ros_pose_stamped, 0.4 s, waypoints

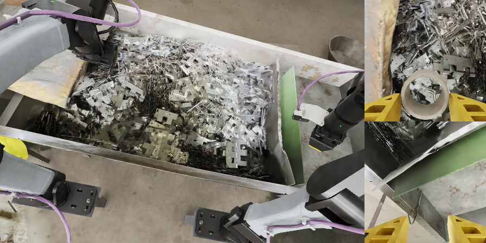R 276 -441 263, -9 -20 -98, 89 -46 1, 33. L 381 229 261, 47 8 -88, 1 -100 -9, 40. Camera 0 5 752, 43 -8 -90, 17 -97 17
right_pose: {position: {x: 0.2758, y: -0.4406, z: 0.2631}, orientation: {x: 0.849, y: 0.516, z: -0.092, w: 0.060}}
right_gripper: {position: 0.0333}
left_pose: {position: {x: 0.3812, y: 0.2290, z: 0.2612}, orientation: {x: -0.970, y: 0.003, z: -0.240, w: 0.043}}
left_gripper: {position: 0.0403}

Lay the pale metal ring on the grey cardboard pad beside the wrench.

right_pose: {position: {x: 0.2757, y: -0.4405, z: 0.2633}, orientation: {x: 0.849, y: 0.516, z: -0.091, w: 0.060}}
right_gripper: {position: 0.0338}
left_pose: {position: {x: 0.3985, y: 0.3609, z: 0.2606}, orientation: {x: -0.977, y: -0.101, z: -0.184, w: 0.031}}
left_gripper: {position: 0.0000}
